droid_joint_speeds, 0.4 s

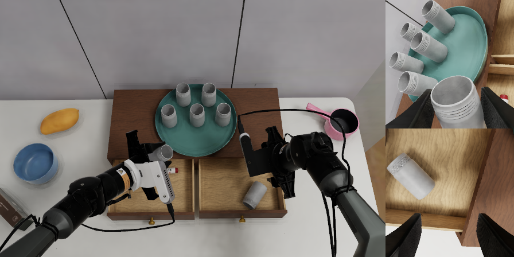R joints 13 98 -70 6 52 -93, 361 -205 148, 19 16 -97, 96 19 22, 54. L joints -24 99 -52 71 -16 -16, 388 52 182, 60 -58 -55, -78 -25 -58, 43. Camera 76 -25 969, 43 0 -90, -2 -100 -2

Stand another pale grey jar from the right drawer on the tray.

[0.60, 0.26, -0.17, -0.59, 0.39, -0.20, 0.45, 0.23, 0.46, -0.20, -0.63, -0.86, -0.27, 0.73]
